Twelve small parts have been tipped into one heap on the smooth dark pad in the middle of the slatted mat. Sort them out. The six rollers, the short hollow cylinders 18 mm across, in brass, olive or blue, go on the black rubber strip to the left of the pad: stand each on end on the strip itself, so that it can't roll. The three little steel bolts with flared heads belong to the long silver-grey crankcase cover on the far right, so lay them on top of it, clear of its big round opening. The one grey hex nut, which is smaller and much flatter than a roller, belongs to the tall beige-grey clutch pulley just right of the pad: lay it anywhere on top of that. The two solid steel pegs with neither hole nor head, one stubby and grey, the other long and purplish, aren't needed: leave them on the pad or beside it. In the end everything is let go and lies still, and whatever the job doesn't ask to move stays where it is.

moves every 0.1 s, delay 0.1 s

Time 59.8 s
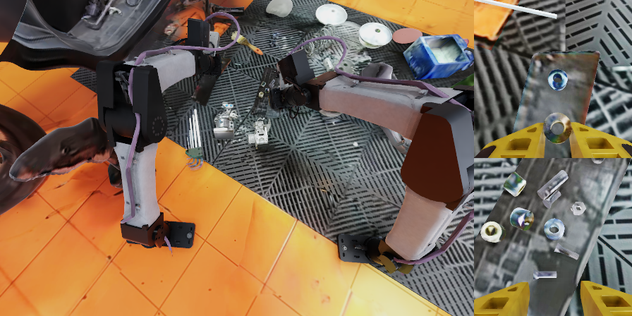C572 R534636351489583555598499521037 L472632392512572569598500482017

R494504505 L497509504
R493503505 L498506505
R495506504 L499507505
R497508503 L500508504
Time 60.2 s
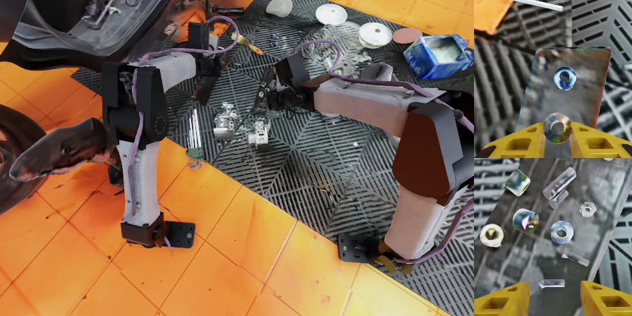C572 R532638352488582556598500521037 L471635393512572568599500483017

R498506503 L501508503
R499505503 L501507501
R499503503 L500506501
R499502503 L501505501
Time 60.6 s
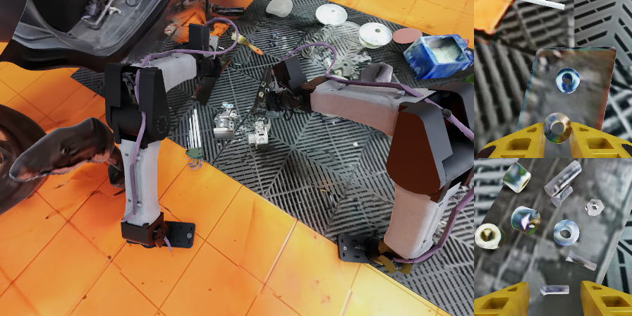C572 R531640352489582555598500521037 L471636394512572568599500483017

R499502503 L501504501
R499502502 L500504500
R500502501 L500504500
L500504500
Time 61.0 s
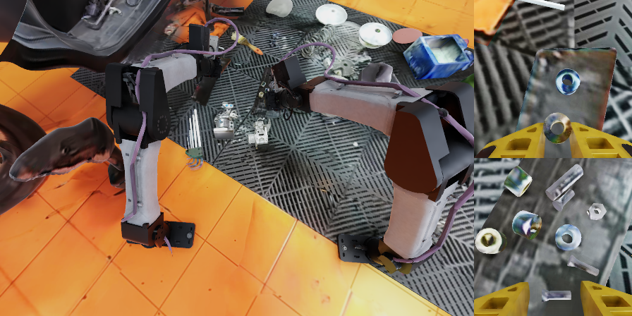C572 R531640353488582556598500521037 L471636394512572569599500483017

R501502500 L500504500
R501502500 L500504500
R501502500 L500504500
R501502499 L500504500
R501502499 L500504500
R501502499 L500503500
R501502499 L500503499
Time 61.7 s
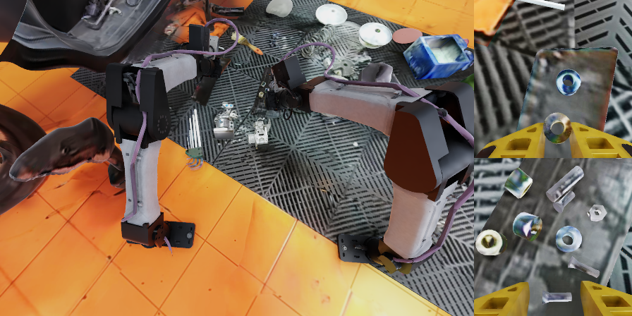C572 R531640353488582556598500521037 L471637395512572569598501482017

R501502499 L500502499
R501502499 L500503498
R501502499 L500503498
R501502499 L500503498
R501502499 L500503499
R501502499 L500503498
R501502499 L501503498
R501502499 L501503498
R501502499 L500503498
R501502499 L500503498
R501502499 L501503498
R501502499 L501503498
R501502499 L500503498
R501502499 L501503498
R501502499 L500503498
R501502499500500499463 L501503498
R501502499500500499463 L501503498
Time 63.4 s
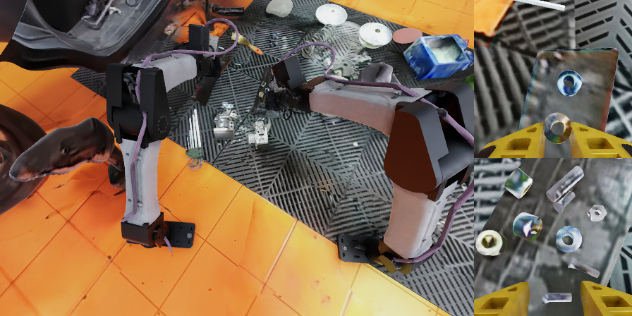C572 R531640353488582557598500521028 L471637395512572569598501482017

R501503497499499499481 L501503498
R501502497499499499481 L501503498
R501502497499499499481 L501503498
R501502497 L501503498
R501502497 L500503498
R501502497 L500503498
R501502497 L500503499
R501502497 L500503498
R501502497 L501502498
R501502497 L500502499
R501502497 L500503498
R501502497 L501503498
R501502497 L500503498
R501502497 L500503498
R501502497 L500503498
R501502497 L500502499
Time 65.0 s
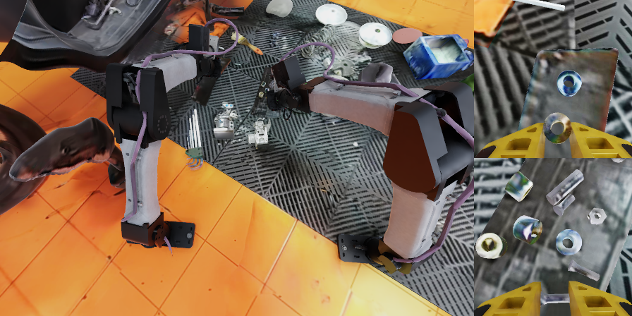C572 R531640354488581557598499521020 L471637395512572569598501482017

R501502497 L500503498
R501502497 L500503498
R501502497 L500502499
R501502497 L500503498
R501502497 L500502498
R501502497 L500502498
R501502497 L500502499
R501502497 L500502499
R501502497 L500503498
R501502497 L500502498
R501502497 L500503498
R501502497 L501502498
R500492498500500501490 L500503498499500500514
R500481500502500502490 L500503498499500500511
R501467502504500503490 L500503498499500500509
R502453505506499504490 L501503498
R502444506508499504490 L500503498
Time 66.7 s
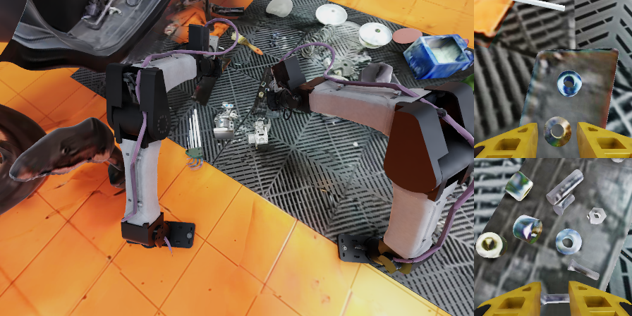C572 R531640353488581557598499521020 L471637395512571569598501482028

R511437513507497504490 L501498499
R520435517506496503490 L501493499501500500500
R529437521504495502490 L501489500
R535440523503494502490 L501481501503500499500
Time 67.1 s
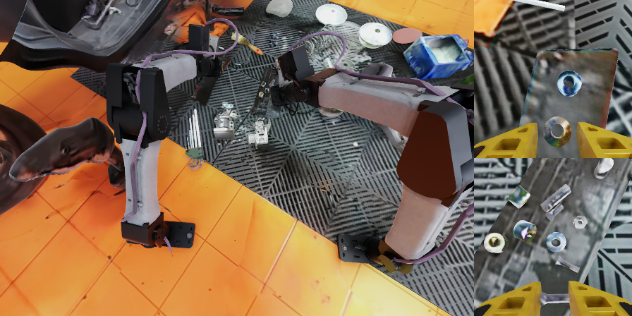C572 R535633354488582556597498524020 L471637395512571569598501482028

R536443520502492501490 L502472501504500499500
R534446516501490501490 L502464502506500499500
R534449512501489501490 L507457500506500498500
R535451510501489502490 L512450497507500498500
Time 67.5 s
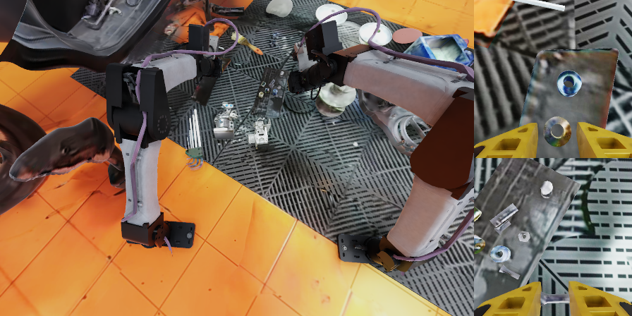C572 R549626360488584553596496528020 L471636395512571569598501482028

R536455508501489502490 L516445495508500498500
R537456507501489503490 L520450489506500498506
R537457506502488503490 L527459485504500498506
R536460505501488503490 L529469481
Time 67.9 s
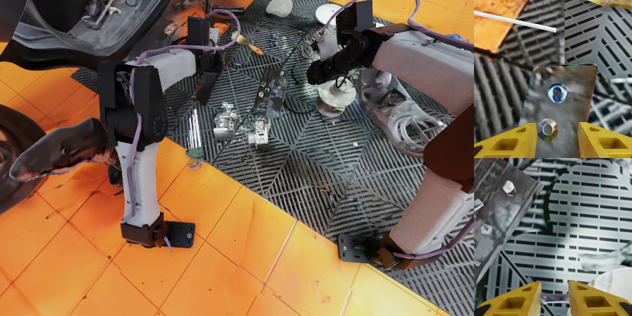C572 R563621363486587548594496534020 L474629394514569572598500481031

R536463502501488504490 L528475479
R536467501501488504490 L524476478501498499500
R536475499500488504490 L522472481502497499500
R536481496500488505490 L521468481503497499500
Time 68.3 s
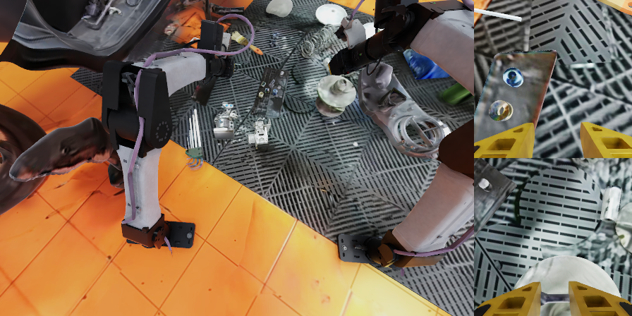C572 R578613364482587546591497542020 L483629387515571569598500479033

R536484495500488506490 L520468480503496499500
R536484493501488506490 L521471478502497499500
R535483494502488506490 L520473477502497499500
R535482492504488507490 L519475476501497500500
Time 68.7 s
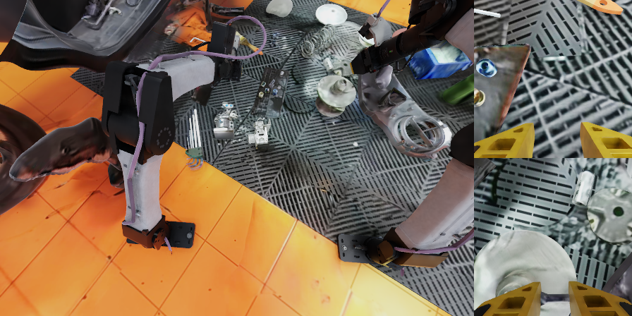C572 R593612362477588542588500548020 L491627382515571569598500479033

R534482492504488507490 L518475475501496500500
R534483490505489508490 L517474475502496500500
R533484490506489508490 L516475474502496500500
R532485488507489508490 L515475474502497500500
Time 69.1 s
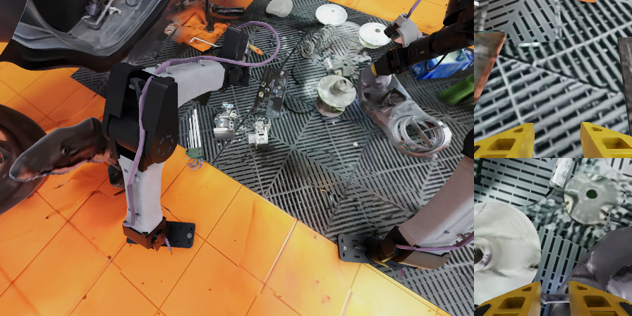C572 R608611360471586541584502554020 L498627375514572568598500479033

R532485487508490508490 L514475474502497500500
R532485487510490508490 L514476473502496500500
R532485486510490509490 L513476473502496500500
R531489485511491509490 L514478473502496500500
